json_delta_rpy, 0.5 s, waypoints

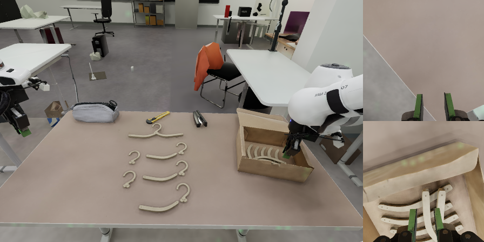R 401 -417 71, 0 0 -100, -89 45 0, 20. L 374 506 182, 0 0 -100, -51 -86 0, 29. Camera -75 4 577, 80 -2 -60, 0 -100 3

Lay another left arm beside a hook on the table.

{"right": {"position": {"x": 1.4, "y": 0.5, "z": -41.7}, "rotation": {"roll": 0.2, "pitch": 0.0, "yaw": 0.0}, "grip": 0.25}, "left": {"position": {"x": 0.1, "y": 0.2, "z": 0.0}, "rotation": {"roll": 0.0, "pitch": 0.0, "yaw": -0.1}, "grip": 0.35}}
